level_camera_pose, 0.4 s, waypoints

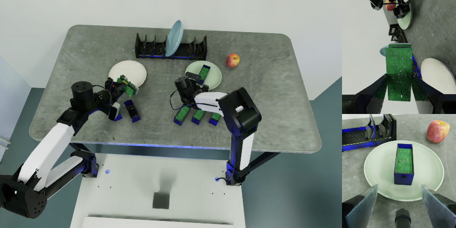R 141 847 616, 31 52 80, 94 -1 -35, 63. L -176 692 478, 59 36 72, -33 92 -20, 35. Camera 920, 2 89 46, 100 -2 0
R535712404531552580594499465063 L456673369559536572467592480035

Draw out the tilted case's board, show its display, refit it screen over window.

R537712405535552578592499460064 L456683374547562563443576469000
